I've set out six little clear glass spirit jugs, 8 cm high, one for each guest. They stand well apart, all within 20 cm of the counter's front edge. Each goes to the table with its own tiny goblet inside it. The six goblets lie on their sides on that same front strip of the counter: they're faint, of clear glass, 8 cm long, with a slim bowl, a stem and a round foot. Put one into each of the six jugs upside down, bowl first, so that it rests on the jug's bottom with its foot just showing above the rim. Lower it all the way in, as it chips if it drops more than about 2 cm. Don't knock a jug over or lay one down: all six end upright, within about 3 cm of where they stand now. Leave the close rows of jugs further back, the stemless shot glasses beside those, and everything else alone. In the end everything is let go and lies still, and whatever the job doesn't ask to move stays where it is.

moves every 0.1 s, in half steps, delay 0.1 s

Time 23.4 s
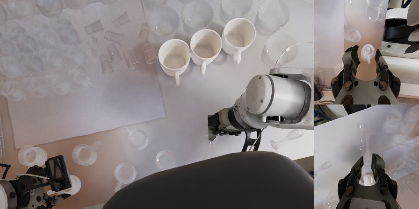C579 R531724274469594484405471516023e621626268 L447717245549586516537496407046e384619174

R427472512455578529490 L506458501
R428472510449576527490 L506434508500502498500
R430474509441570526490 L532432530505504485500
R429474506437564527490 L554442549510506476500
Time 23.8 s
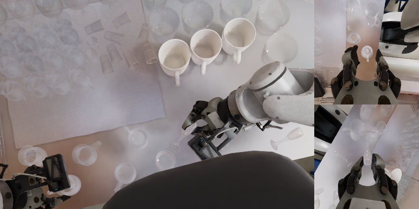C579 R512716275439576479440472575023e622631267 L449708246552584515536494407048e384616174

R439480507442552522490 L587450569513508460500
R450484503449538517490 L608456586515510450500
R469490501467522511490 L617460590514510446500
R484496498485510505490 L620458593514508446500
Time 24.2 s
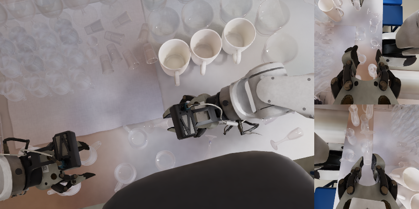C579 R499709276421556477472501596023e620636269 L467697260575564518529492405048e383632181

R492496500495504503490 L601464580515506454500e533628561
R496498499 L585468567513504460500e541606552
L552482541508502475500
L527492516503502488500
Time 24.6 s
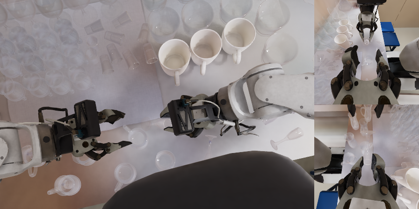C579 R497709276419554477475505597023e620637269 L486689275591536519523493403048e388655192

L509496506
L506498501
hold
hold
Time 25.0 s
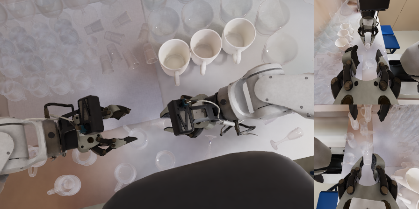C579 R497709276419554477475504597023e620637269 L488688276593532519523493403048e390658194

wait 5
L506504501
L514506503500502502500
L529510507499502504500
L541510511499502506500
L535508508e508504528
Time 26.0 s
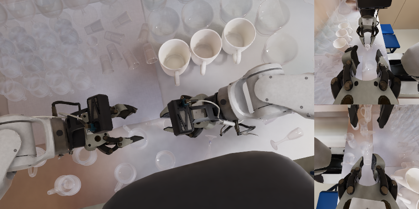C579 R497709276419554477475504597023e620637269 L492691277592535518521493403048e392660197

L523504505e501496523
R500498500 L508504502500500502460
L502498500500500502460
L500496500500500500465
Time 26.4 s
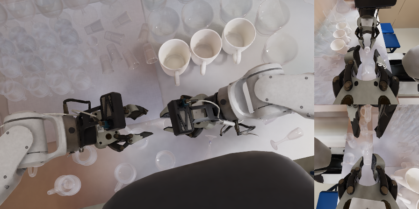C579 R497709276419554477475504597023e620637269 L496692278591537517521493402033e392660201

R502500500 L500498500500500498470
R502500500498500500526 L500498500500500498471
R502500500500500500526 L500498500500500500471
R514498503499500496521 L483496494498500508490e485472501
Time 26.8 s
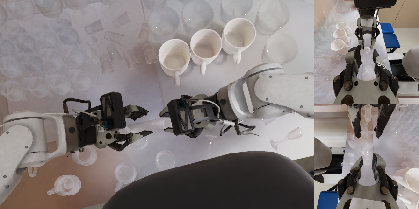C579 R497709276419554477475505597035e620636269 L496692278592537517521493402030e392659200

R526496504495502493500 L466494488497500514490e475456494
R547500500483514476500 L423492476495500532490
R561506493470524458500 L393492464489498547490
R551516483462538440500 L370496458492498555490
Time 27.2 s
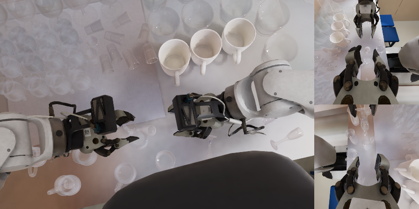C579 R504709276425562476484518597047e622634268 L486692274584552515522492403030e387650197

R541528472455550426500 L363502455491500557490
R534532457458556423500e446486547 L385508466493498550490
R532534460467560421500e428496555 L411510476496498538490
R527532455474564424500 L453506483498500520490
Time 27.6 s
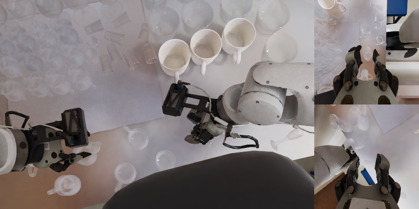C579 R515717272457588479541540582047e616630272 L461694265559580511526494404030e382634189

R526534457481568428500 L479502493498500508490
R529536455486572445500 L495502497
R526536457490574461500
R528538457492576473500
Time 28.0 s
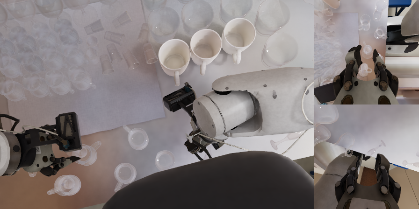C579 R521725265488597479589520542047e603631281 L457695264554584510526495404030e382632187

R545540471498590471500e466434513
R554542477501590469500e487462505
R558540478501584469500e494476501
R551530483501560476500
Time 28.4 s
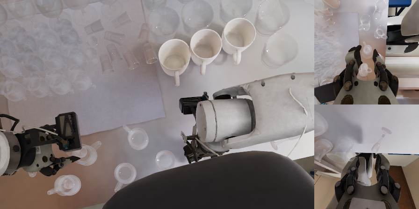C579 R523730261488597479599514504047e598625283 L457695264554584510526495404030e382632187

R539520490502534482500
R514508493497510495500e480470506
Re476464507
R505500507
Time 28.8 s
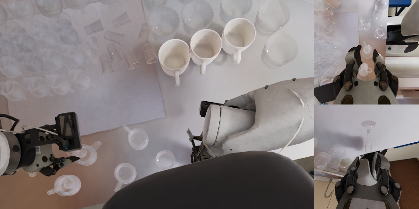C579 R528733259492598481598505482047e598623283 L457695264554584510526494404030e382632187

hold
hold
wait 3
R500510500 L500506500
R500518498 L500512500499500504490
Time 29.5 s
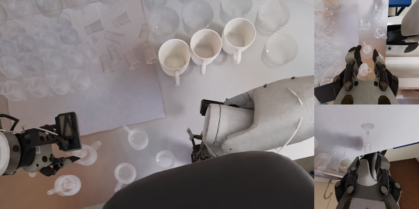C579 R529733260492598481598505483047e596621283 L457695264553584510526495404030e382632187

R503536497e465496510 L503526497497498503490
R503552497e454500514 L505536497497500503490
R506542501 L505546495
R503530497 L505550497
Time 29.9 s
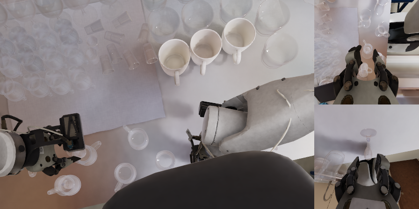C579 R529741260492598482598505482047e591621285 L456701264550586509526495404030e382634188

R501516494500500498460 L503552497
R503506497500500498460e476484505 L503550497
R500498498500500500465e475474502 L505548497
R502492500500498500478 L505544497
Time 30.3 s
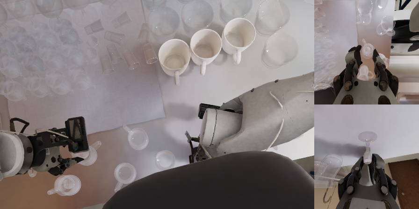C579 R529744259492598482598504482022e588621286 L456711264550586509526495404030e383638189

R500466500500496502478 L505532495
R498442502500494502478 L503520497
R482434514503472515490e514440485 L504510499498498498519
R468438522506452528490e515440481 L504504499498498498519
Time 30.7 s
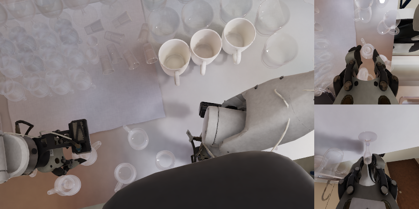C579 R528736259491598480599507488022e588615284 L456717264550586509526495404031e383640190

R462450532514432538490 L505494497500500498516
R452458538518416547490 L503486497
R452460538524410548490 L506458499
R453462543529412545490 L507432506501500496500
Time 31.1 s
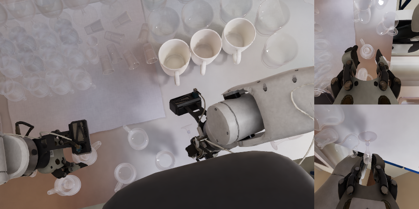C579 R517725264471594480583535543022e591605281 L457715263551586508527494404048e383640190

R453462543535414545490e525492489 L534424520507500479500
R453464545541416546490e530506493 L557432529512500466500
R448462539543422547490 L588440536514500448500
R448462539549424546490 L609448543515500434500
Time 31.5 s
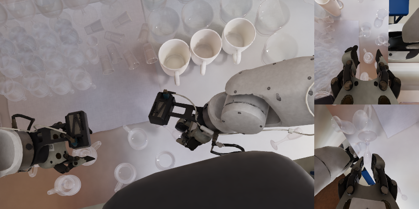C579 R506716271453586480523534591022e595603279 L466700267567573513525494403048e383639190

R460470532541442536490 L606458538512500437500
R470478526533458528490e516516500 L592464535510498445500
R482488514519476517490e514516501 L560476524508498463500
R493494505505494507490 L534490512504500480500
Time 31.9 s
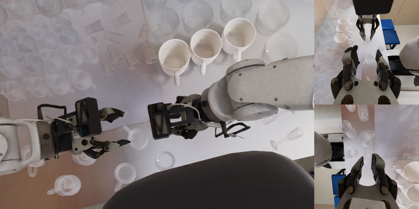C579 R499711276441578481479507597022e597604278 L485689275590539518522494403048e387650195

L513494507502500492500e501502513
L505496503e498492508
hold
hold
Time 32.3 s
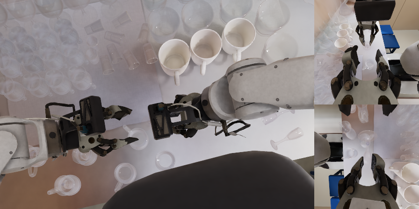C579 R499710277440577481477505597022e598604278 L488688276593533518522494403048e388652197

hold
L505500503
L513504505
L529508507498502502500
L541512507497504503500
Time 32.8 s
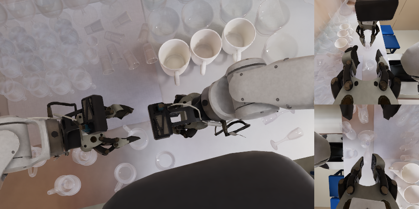C579 R499710276439577481477505597022e598604278 L490689277592534519522493403048e388653198

L538506506
L525504506
L512502503500500500460
L504500501500500500460
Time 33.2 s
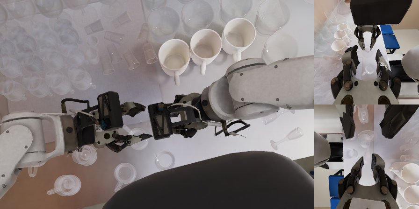C579 R499710276439577481477505597022e598605278 L496691278592535517521493402041e390656202

L502498498500502500465e496490507
L502500500500502500471e496488509
R498500500500500500526 L502500500500500500471
R498500500500500500526 L502498498500500500471
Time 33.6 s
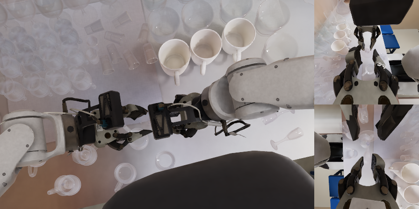C579 R499710277439577481477505597024e598604278 L496691278592535517520493402030e390655203

R512494503498502498521 L495496487500502508490
R525488506497504497505 L487494477498504516490
R556488515484526488500 L472490451498508536490
R580490518471544481500 L460492425498514555490
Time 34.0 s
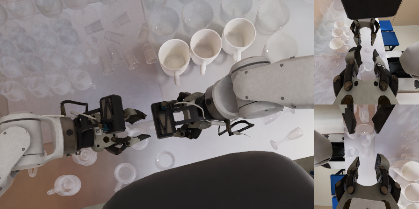C579 R502709276440578481481510598047e601604276 L494691274588545514519493402030e388651202

R586506518461566473500 L454496414496518561490
R586524519454582467500e553514473 L452504411495520560490
R586532511452588467500e553526475 L465510430496516546490
R584532511454592469500 L476512452497512532490
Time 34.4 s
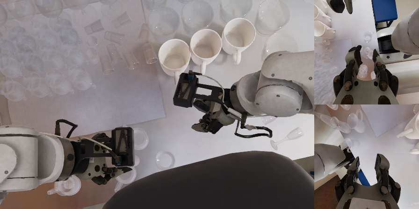C579 R519711281448584485536537586047e610603271 L485693256563578502509495401030e384640199

R585534507458594468500 L489508477498506516490
R586532511462596469500 L499500494
R584532509465596472500e555546467
R583532513470598471500e557558466
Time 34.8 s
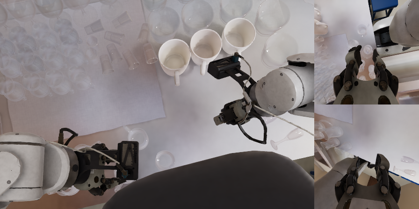C579 R536719285461592491588540527047e619608266 L483695252554584499505495400030e384639200

R578532509475602474500
R580532510479602475500
R583534504481602475500
R583534506485604476500
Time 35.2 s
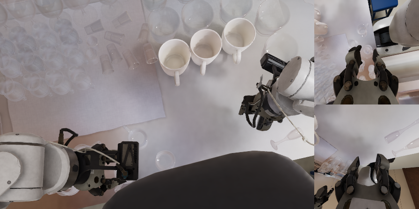C579 R555726289477597498585519452047e628619259 L483695252554584499506495400030e384639200

R577532505489594477500
R575530505493586478500e507496489
R551520501495554487500e501490496
R524506501499522494500
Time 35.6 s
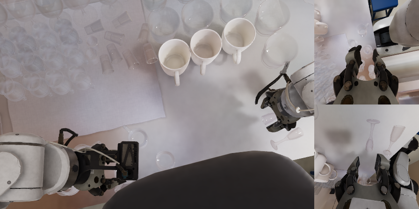C579 R570733291491600502542505410047e632622255 L483695252554584499506495400030e384639200

R507500504501508496500
hold
hold
hold
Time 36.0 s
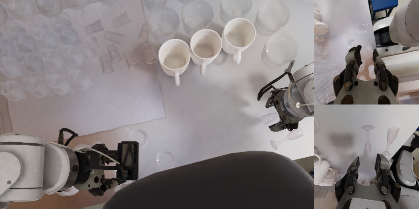C579 R572733291493600502537504407047e631621255 L483695252554584499506495400030e384639200

hold
R502510500 L500506500
R502520498 L498512500498500502490
R501540494 L498528498
R499554494 L499540496
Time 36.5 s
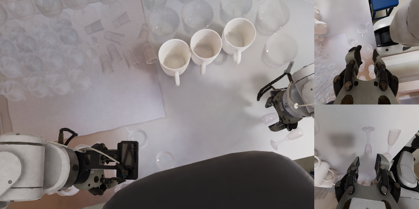C579 R573736291493600503536505407047e631622257 L483697252554584499506495400030e384639200

R501546494 L501548494
R501530496 L501550494
R498514498498498502460 L501552494
R498504500500498502460 L501552494
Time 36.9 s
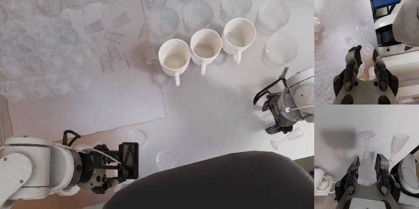C579 R573743291494600502536504407040e628623261 L482706252553585499506495400030e385642200

R498496502500500500466 L503550495
R498492500500500500478 L503546495
R494466501500496502478 L503532495
R494442501502494502478 L503522495
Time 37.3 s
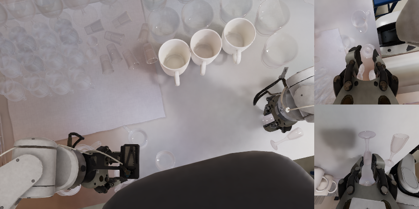C579 R573742290493600501538503407023e628623260 L482715252553585499506495400030e386646200

R473438502504472511490 L503510497496500499519
R451444499502450517490 L503504497496500499519
R429456496507426524490 L500494498500500500516
R413468495511406531490 L500488498
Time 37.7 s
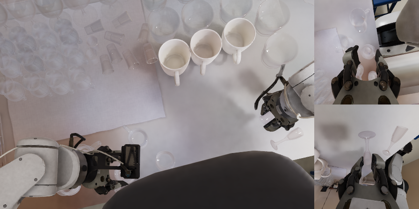C579 R565731290485599500561509421023e631621256 L483717252554584498506493400046e386647201

R407474483515398532490e470468532 L500460502
R404472480519390533490e460458542 L501434506
R408470479526388530490 L503434521505496489500
R413474484530398531490 L506446530506494481500
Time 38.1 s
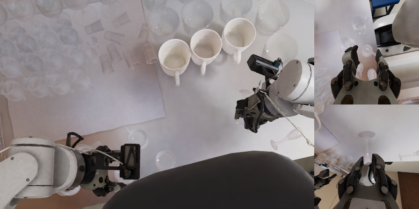C579 R543724287463593495592536484023e626617261 L483708252556583498507493400047e385644200

R416476483534406532490 L505462540506490473500
R417476485538408533490e473504527 L509468549508486465500
R414476482542410534490e478512526 L505476550506486464500
R413476486545414537490 L507476549504488464500
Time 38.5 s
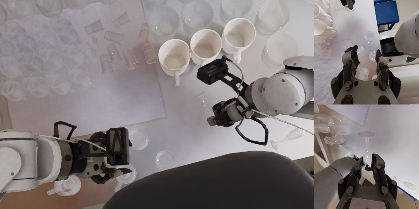C579 R524717282447584487565550557023e619614268 L486698261573568507513497401047e384642197

R411476486551416538490 L507476551503488462500
R410478488555420537490 L511476550503488462500
R419480486552430534490e474522525 L510480545504490466500
R429482486548440531490e479528520 L510480539503492468500
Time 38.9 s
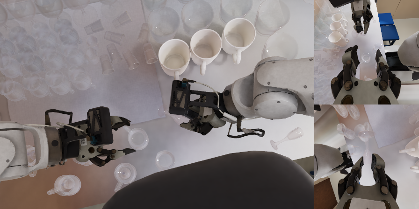C579 R507712278435574481503527596023e613615273 L487691271588545516520495402047e385646197

R451488491532462524490 L504488526501496480500
R471492493516480512490 L503496515500498490500
R488498497507492506490 L503498507
R494498499
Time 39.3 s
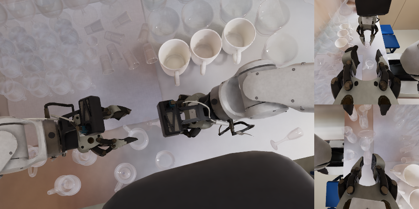C579 R498710276430568479477506597023e610618276 L488688276592533519522494403047e387649198

hold
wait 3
L508502502
L516504504498498502500
L530510505
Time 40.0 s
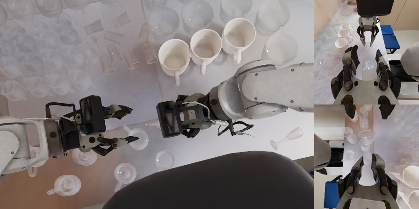C579 R498710276429568479476505597023e609619276 L489688277592533520523494403047e387650199

L542512503497498503500
L537510500
L527504498
L513502499500500502460
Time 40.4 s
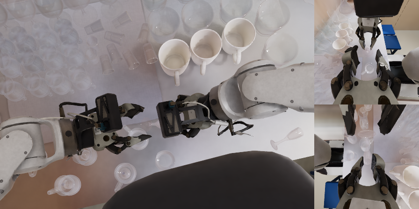C579 R498710276429568479476505597023e609619276 L495691278591535521525493403047e389653201

L504500499500500502460
L500498498500500500466
L500500498500500500471
R502500500500500500526 L500500498500500500471
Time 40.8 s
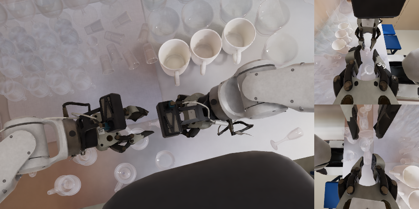C579 R498709276429568479476505597023e610619276 L496691278591536521525493403030e389654202

R502500500500500500526 L500498500500500500471
R516496502500500498521 L500500498
R532492505501500496505
R576496509506498483500 L507498489501506513490
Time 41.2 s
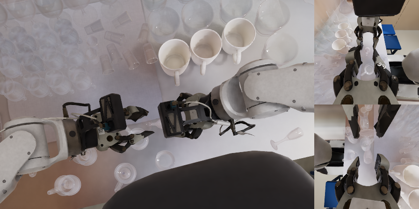C579 R500709276430568478476505597047e612618275 L497691278591536521525493403030e389653202

R612502511511496472500 L513492478501510525490
R632516507515494460500 L525486463503522540490
R641530503517492451500e556498445 L529490451503530552490
R644536500518490447500e546508453 L539492445502538554490
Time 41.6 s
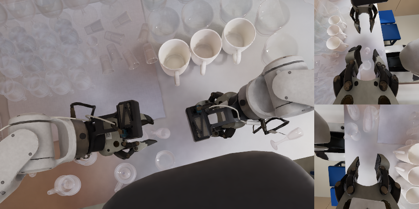C579 R524713277450585481472504596047e621614266 L500692271582557511516497401030e390651208

R640538499516492448500 L539500445500544553490
R641540495512490458500 L535506455497538540490
R641540493510488465500 L528510467497530530490
R641542493506492481500 L512510484498516518490
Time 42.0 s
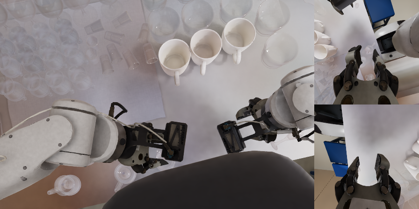C579 R556723277485598489465505593047e630618255 L506694260558581491490496401030e396648225

R639542493501492494500e582650330 L507502495501508506490
R585532497e550616370
R533518501503510507500
R534510495500500502500
